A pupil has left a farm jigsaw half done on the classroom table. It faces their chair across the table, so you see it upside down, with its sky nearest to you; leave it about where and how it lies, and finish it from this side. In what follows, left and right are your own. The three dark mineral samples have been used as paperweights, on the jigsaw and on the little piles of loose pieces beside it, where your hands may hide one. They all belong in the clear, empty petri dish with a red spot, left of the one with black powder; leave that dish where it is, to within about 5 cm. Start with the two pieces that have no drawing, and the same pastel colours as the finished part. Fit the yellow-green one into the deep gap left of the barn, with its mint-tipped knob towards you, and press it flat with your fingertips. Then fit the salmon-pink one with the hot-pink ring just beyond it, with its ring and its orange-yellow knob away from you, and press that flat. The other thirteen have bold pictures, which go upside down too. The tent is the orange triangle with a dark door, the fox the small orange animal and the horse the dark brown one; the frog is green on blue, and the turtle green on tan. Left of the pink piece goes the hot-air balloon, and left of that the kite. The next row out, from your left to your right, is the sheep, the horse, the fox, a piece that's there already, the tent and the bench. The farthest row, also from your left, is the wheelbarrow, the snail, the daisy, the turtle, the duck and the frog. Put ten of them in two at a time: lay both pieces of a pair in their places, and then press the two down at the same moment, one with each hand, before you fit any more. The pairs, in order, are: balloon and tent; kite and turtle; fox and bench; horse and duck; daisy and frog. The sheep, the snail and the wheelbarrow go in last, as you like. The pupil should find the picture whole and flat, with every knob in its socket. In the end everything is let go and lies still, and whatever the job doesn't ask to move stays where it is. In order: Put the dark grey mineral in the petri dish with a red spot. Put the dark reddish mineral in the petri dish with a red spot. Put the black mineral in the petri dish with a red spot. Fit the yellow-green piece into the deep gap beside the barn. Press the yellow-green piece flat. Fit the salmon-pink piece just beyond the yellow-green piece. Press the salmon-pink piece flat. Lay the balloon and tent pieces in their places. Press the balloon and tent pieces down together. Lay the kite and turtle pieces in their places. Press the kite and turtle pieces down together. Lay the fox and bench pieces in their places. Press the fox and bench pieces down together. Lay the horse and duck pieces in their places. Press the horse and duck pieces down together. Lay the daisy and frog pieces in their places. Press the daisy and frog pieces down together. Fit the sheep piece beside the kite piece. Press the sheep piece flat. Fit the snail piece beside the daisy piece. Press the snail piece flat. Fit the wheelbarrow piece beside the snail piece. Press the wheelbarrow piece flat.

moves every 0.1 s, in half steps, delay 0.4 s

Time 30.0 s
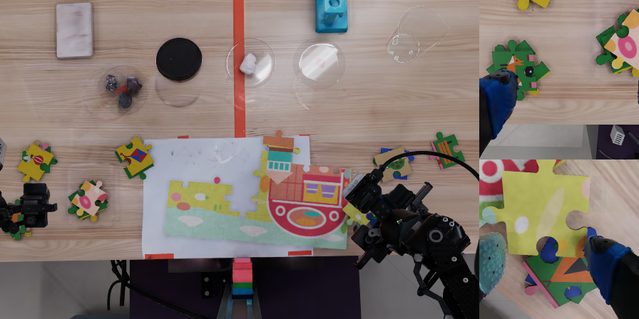C583 R550706249483597517564498577043e576632195 L416686259499597525600501500065e411614195

R393504513502452501500
R420514518501468498500
R440520524501480498500
R471520521501490498500e486500553
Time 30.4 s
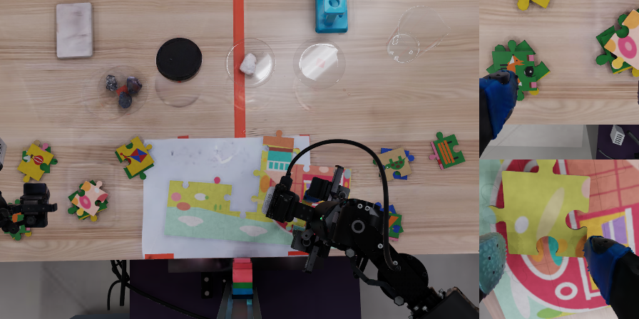C583 R522705250476597508528498596043e568641205 L416686259499597525600501500065e411614195

R486516517e503492548
R499510512
R499504504
hold
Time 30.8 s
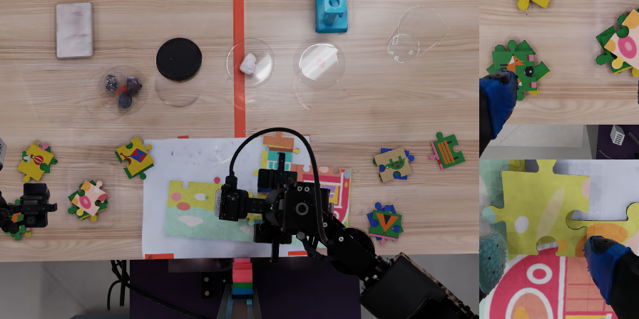C583 R507708254475597504508498600043e559645215 L416686259499597525600501500065e411614195

R497498500
R497496500
R496496499
hold
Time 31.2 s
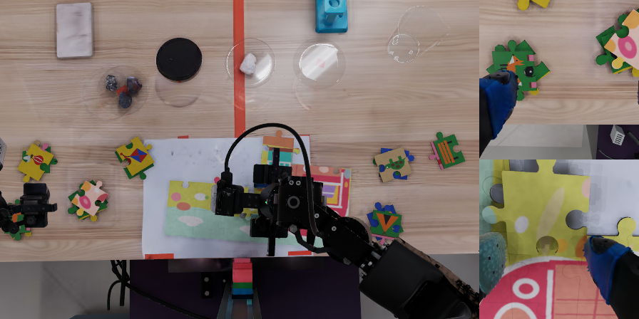C583 R507710256476597504506497600043e559645220 L416686259499597525600501500065e411614195

hold
hold
R491506505496498505500
R480512510494498508500
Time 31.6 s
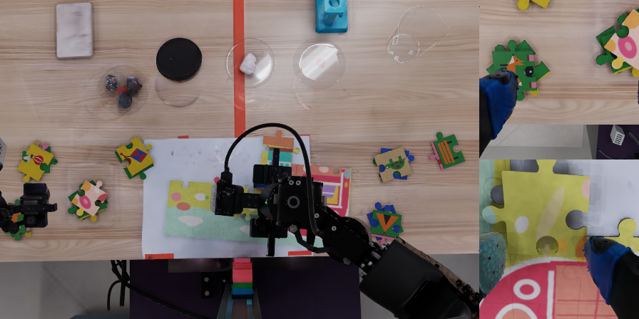C583 R506710256476597504506498600043e559645221 L416686259499597525600501500065e411614195

R489512507
R496504499e502496514
R500502497e506496512
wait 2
R503502500
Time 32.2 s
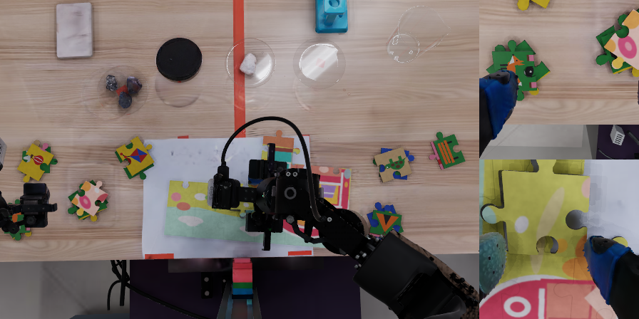C583 R504711257472596501506500600043e557645223 L416686259499597525600501500065e411614195

hold
hold
hold
hold
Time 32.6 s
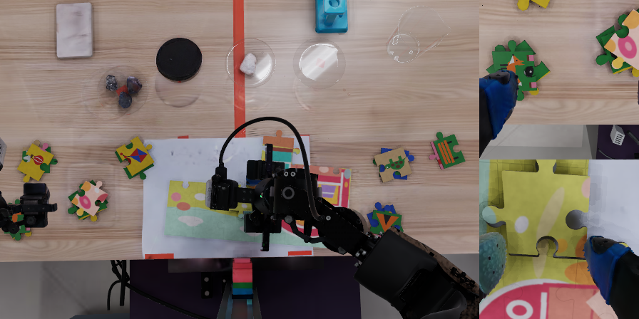C583 R503711257472596501505500600043e558644224 L416686259499597525600501500065e411614195

hold
R504502498
R505504497498498499500
R504502498
Re507494511
Re507494511
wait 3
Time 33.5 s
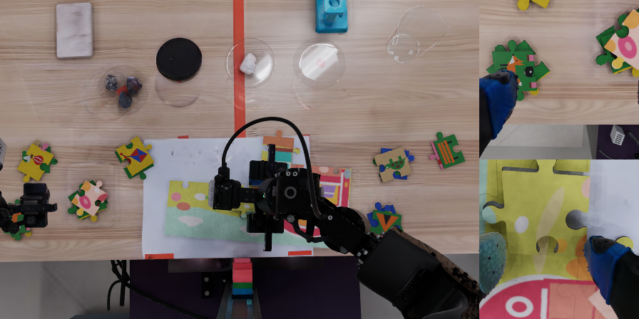C583 R504712256473596500505501600043e558644224 L416686259499597525600501500065e411614195

R497500500
R496498502502500501500
hold
Re507494511
Re505494509
hold
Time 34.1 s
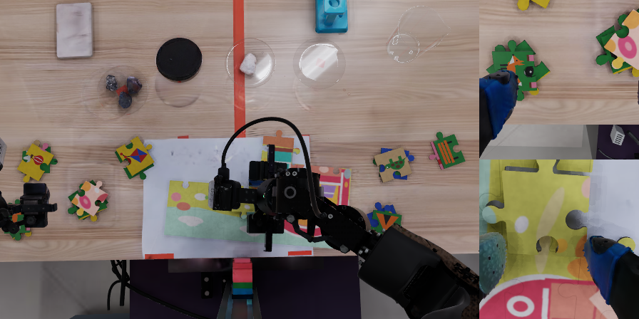C583 R504712257473596500505501600043e559643225 L416686259499597525600501500065e411614195

hold
hold
R500500500500500500514
R500500500500500500509
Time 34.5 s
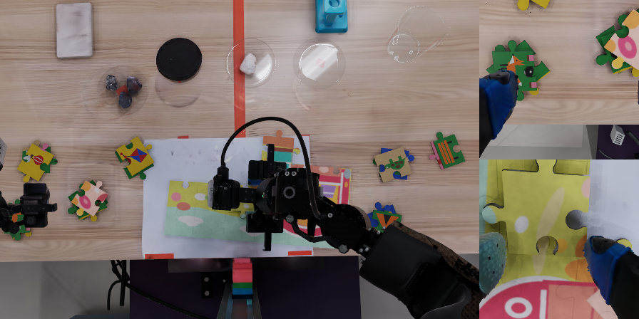C583 R504712257473596501505501600043e559643226 L416686259499597525600501500065e411614195

hold
hold
hold
hold
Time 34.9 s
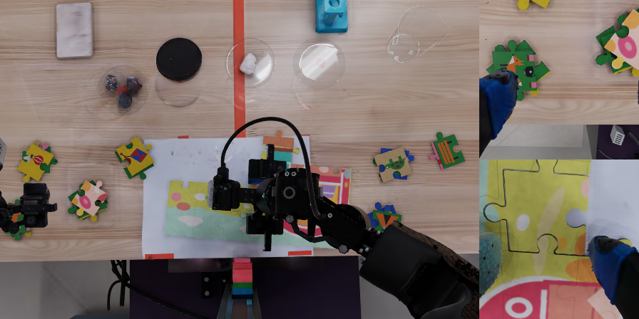C583 R504712257473596501504501600051e559643226 L416686259499597525600501500065e411614195

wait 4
R496496499502500501491
R493490499502500501491
R484492498500500500477
R478498498500502500480
R474500497502502501475e489500514
R481502498501502498484e492498514
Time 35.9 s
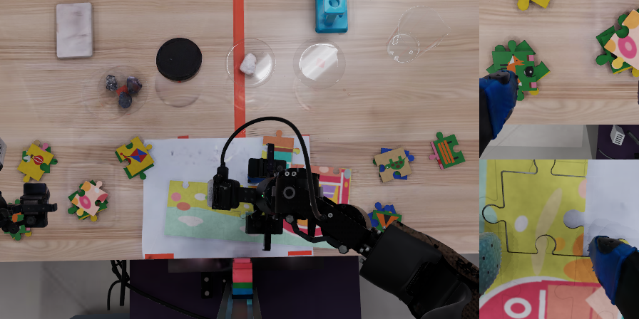C583 R503711257472596501505500600047e559643227 L416686259499597525600501500065e411614195

R487502500501500498488
R489500501501500498495
R505508497499500494500
R515514494499500492500
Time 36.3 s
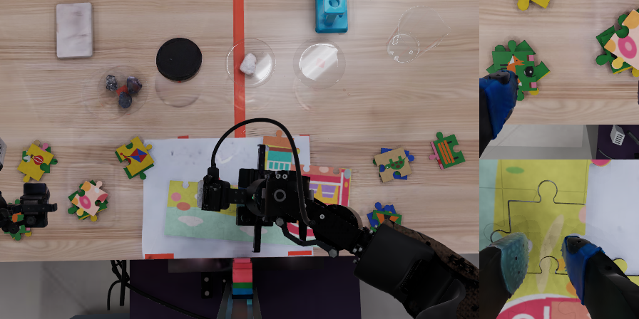C583 R499711257471596503506499600015e558643228 L416686259499597525600501500065e411614195

R522518492497500490500
R526520490499500489500
R517514491499500492500
R509508492
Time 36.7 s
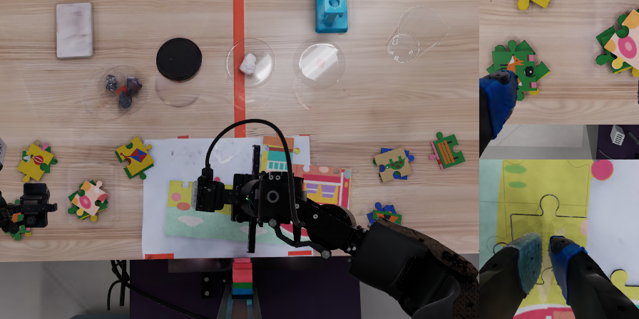C583 R498711257472596503507499600004e556643229 L416686259499597525600501500065e411614195

R511508493
R509508492
R509508492
R511508493
